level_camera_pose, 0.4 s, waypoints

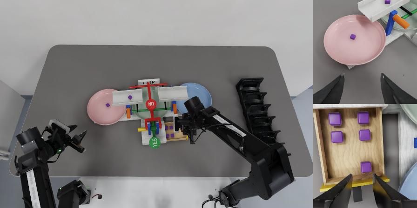R 144 839 281, -21 97 15, -1 -15 99, 26. L -295 724 226, 37 65 67, 87 1 -49, 44. Camera 896, 1 90 43, 100 -1 0
R536710320479597515499485599026 L426681307537565567587501451044

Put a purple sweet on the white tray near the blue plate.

R534717322479597516496483599022 L426681307537564567587501451044
